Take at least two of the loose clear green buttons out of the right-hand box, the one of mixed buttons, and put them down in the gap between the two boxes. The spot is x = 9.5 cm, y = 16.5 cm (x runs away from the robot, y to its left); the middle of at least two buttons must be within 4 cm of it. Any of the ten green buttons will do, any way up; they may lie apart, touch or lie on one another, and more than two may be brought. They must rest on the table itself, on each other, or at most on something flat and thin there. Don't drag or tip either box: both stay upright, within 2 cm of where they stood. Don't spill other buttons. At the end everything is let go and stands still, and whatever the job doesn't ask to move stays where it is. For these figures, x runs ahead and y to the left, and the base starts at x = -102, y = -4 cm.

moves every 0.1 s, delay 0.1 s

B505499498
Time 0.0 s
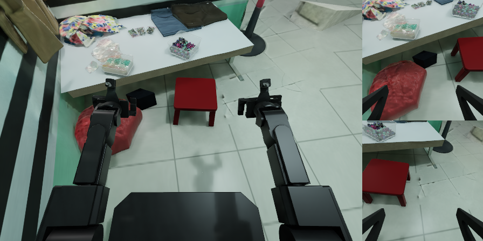C559 R571627353507552585599486501099e579605235 L439627352491553585599513502099e433605235

R500498502 B510499497
R500498502 B515498495
R500498502 B519498495
R501498502 B520498495
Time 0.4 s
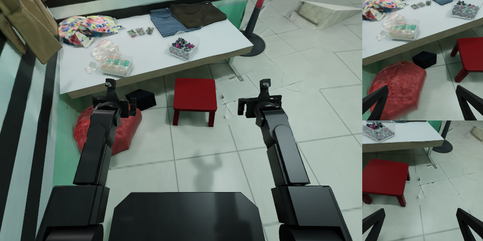C559 R572627354507552585599486500099e579605236 L439627354491553585599513502099e433605236

R501498502 B520497495
B520497495
B520497495
B520497494
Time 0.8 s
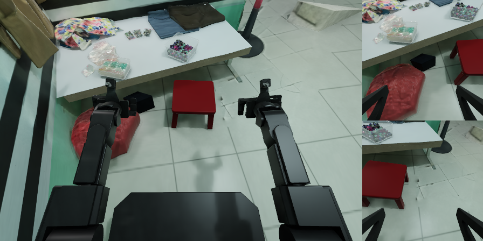C560 R573628350508552585599486499099e578606231 L440629351493553585599513501099e432606234

B521497494
B521497495
B521497495
B521497495
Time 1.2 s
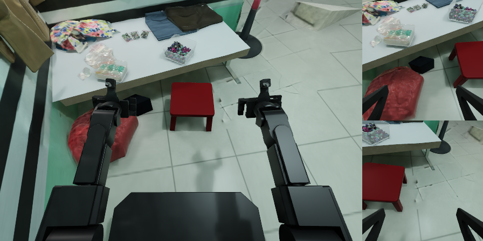C559 R572627351509552585599486498099e576605233 L439627354493553585599513500099e430605236

B520497495
B520497495
B520497494
B520498494
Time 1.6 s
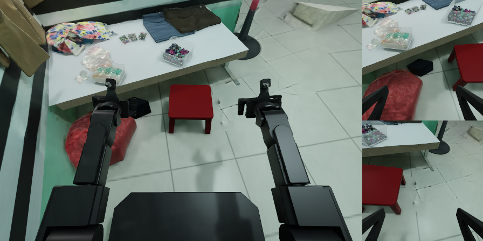C560 R574628347508552585599486500099e581606229 L442629347492553585599513502099e435607229

B520498495
B521498495
B521497495
B521497495
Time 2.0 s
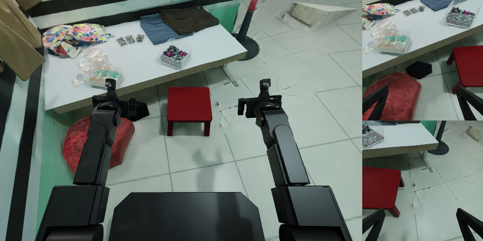C560 R576632353507552585599486501099e584610235 L443632352491553585599513502099e438610234

B521497495
B520497495
B520497495
B520497495
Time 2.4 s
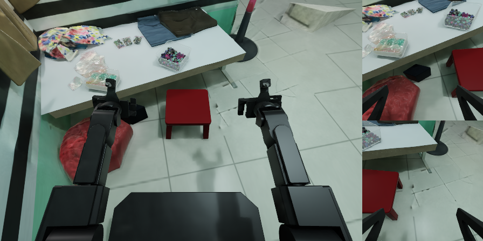C559 R575625353508552585599486500099e581603235 L442625354492553585599513501099e435603236

B520497494
B520497494
B521497495
B521497495
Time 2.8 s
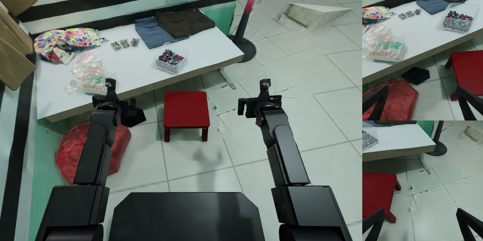C560 R572629352508552585599486500099e578607234 L439629352492553585599513501099e432607234

B521497495
B521497495
B520497494
B520497495
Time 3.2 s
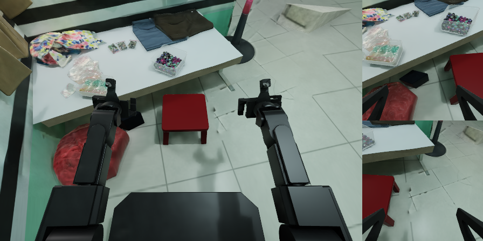C560 R573628353507552585599486501099e580606234 L440629352491553585599513502099e434606234

B520498495
B520498495
B520498494
B521497494
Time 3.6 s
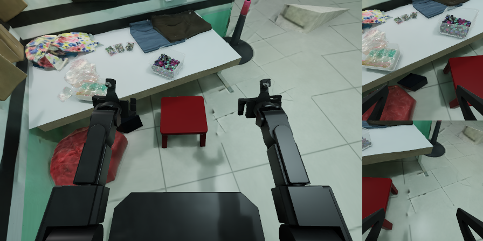C560 R574630351508552585599486500099e581608233 L441630352492553585599513502099e435608234

B521497495
B521497495
B521497495
B520497495
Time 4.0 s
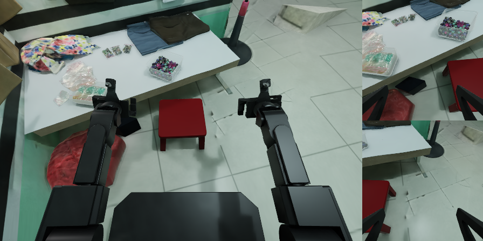C560 R573628345508552585599486499099e579606227 L440628346492553585599513501099e433606228

B520497495
B520497495
B520497495
B521497494
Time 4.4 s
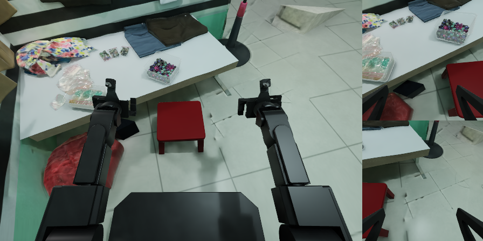C560 R571631351507552585599486500099e578609233 L438631351491553585599513502099e432609233

B521497494
B521498495
B521498495
B520498495
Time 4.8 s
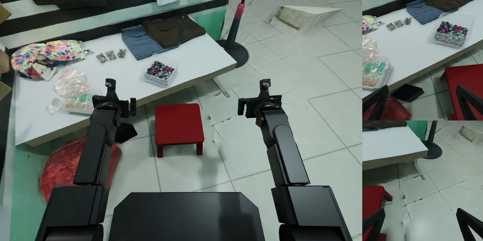C559 R574630359505552585599486503099e584608241 L441630356489553584599513504099e438608238

B520497495
B520497495
B520497495
B521497494
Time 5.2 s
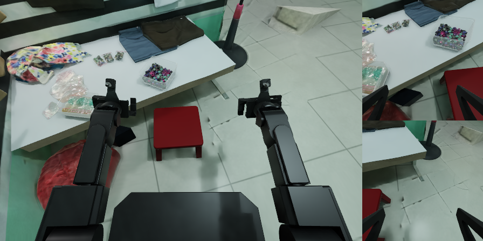C560 R573628350508552585599486500099e579606232 L440629351492553585599513501099e433606233

B521497494
B521497495
B521497495
B520497495
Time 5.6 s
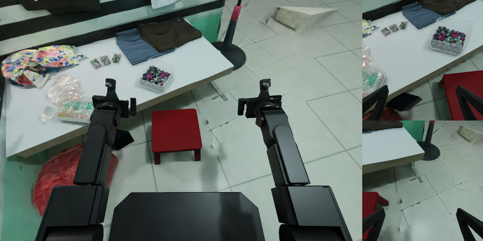C559 R571628354507552585599486500099e578606236 L438628354491553585599513502099e432606237

B520498495
B520498494
B520498495
B521497495
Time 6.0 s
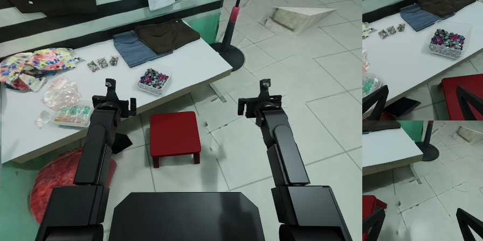C559 R571628356507552585599486501099e579606238 L439628355491553585599513503099e433606237

B521497495
B521497495
B521497494
B520497495
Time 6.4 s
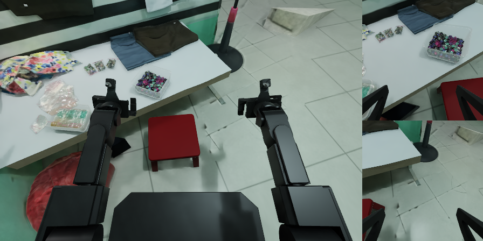C560 R577626351508552585599486500099e583603232 L444626351492553585599513502099e437604233

B520497495
B520497495
B520498494
B521498494
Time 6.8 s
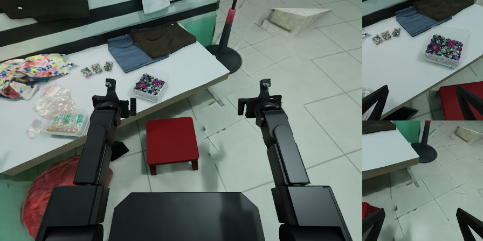C560 R571629353508552585599486500099e577607235 L438630353492553585599513501099e431607236

B521498494
B521497495
B521497495
B520497495
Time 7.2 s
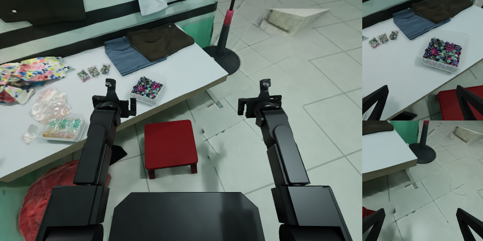C559 R579629352507552585599486500099e586607234 L446630352491553585599513502099e440607234

B520497495
B520497495
B520497495
B521498495
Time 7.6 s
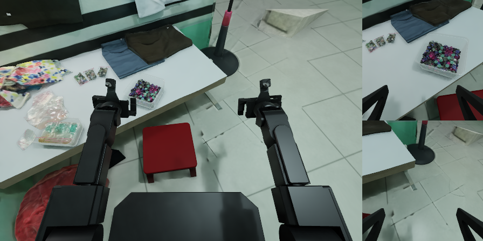C559 R572629352508552585599486499099e578607234 L439629353492553585599513501099e432607236

B521498494
B521498495
B521497495
B521497495
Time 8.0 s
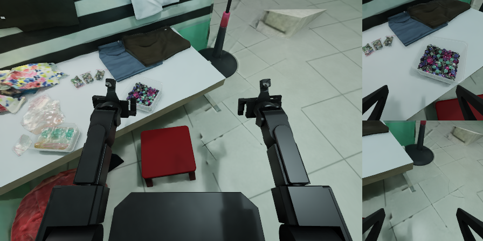C560 R572629349507552585599486500099e579607231 L439630349491553585599513502099e433607231

B520497495
B520497494
B520498494
B515498496
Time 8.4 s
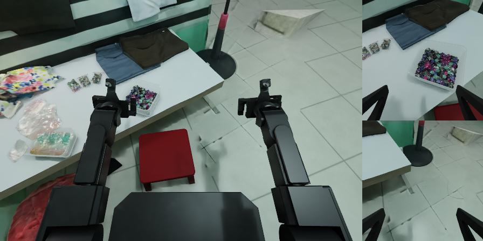C560 R572628351508552585599486499099e577606233 L439628352492553585599513501099e431606234

B511499498
B506499499
hold
hold
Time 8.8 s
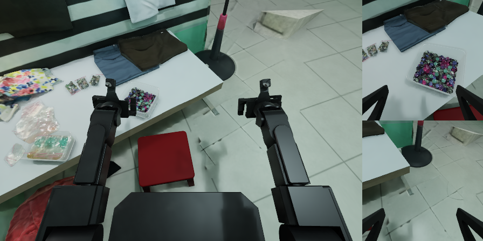C559 R574627350508552585599486500099e580604232 L441627351492553585599513501099e434605233

hold
L501501501498501500500
L501501503497502501500
L501500508494504501492
L501499511490506502492
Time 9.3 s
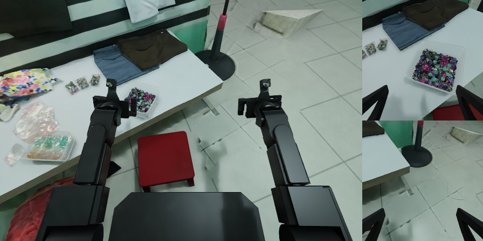C559 R574627350508552585599486500099e580604232 L442628351494558582599513498096e433604236

L499499515488508503486
L499501516486509503491
L499503516485509503485
L499502516486509503491
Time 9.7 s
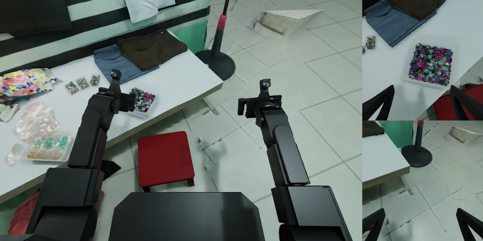C559 R574627350508552585599486500099e580604232 L444628356502572569597514483077e429600246

L499504515485509504486
L499505514484508504491
L499504515485508503486
L499504514485509503491
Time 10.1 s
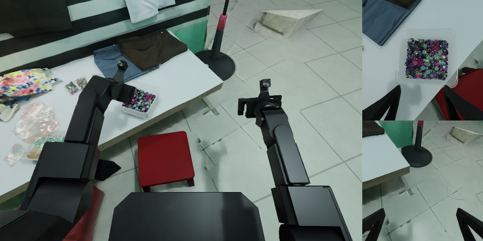C559 R574627350508552585599486500099e580604232 L446629361507585552594513467059e426594260

L496505513484508504486
L496505513484508504491
L497505514483508503486
L497506513483508503491
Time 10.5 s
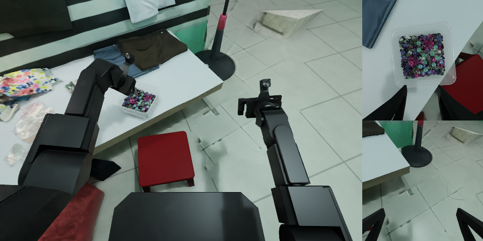C559 R574627350508552585599486500099e580604232 L447629366509594532588508452040e425586274

L497506511485507503488
L500507508486506502493
L500507504489504501494
L504506502492502500500
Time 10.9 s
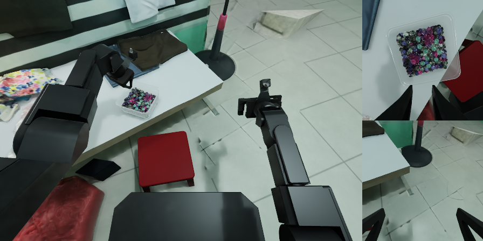C559 R574627350508552585599486500099e580604232 L444630371507599516583503445028e425576286

L507505499495502500500
L507504498497501500500
L506501500
L506500500
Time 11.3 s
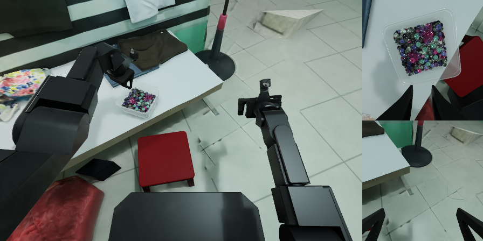C559 R574627350508552585599486500099e580604232 L445631370506599512583501444027e426573289

L506500500
L505500501
L502500501
hold
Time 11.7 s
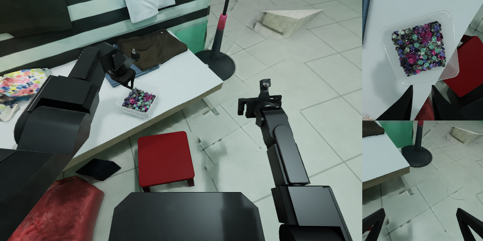C559 R574627350508552585599486500099e580605232 L446631371507599511582501443027e427573289

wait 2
R500508500e500507500 L500508500e500508500
R500515500e500515500 L500515500e500515500
R500521500e500521500 L500521500e500521500
R500527500e500527500 L500527500e500527500
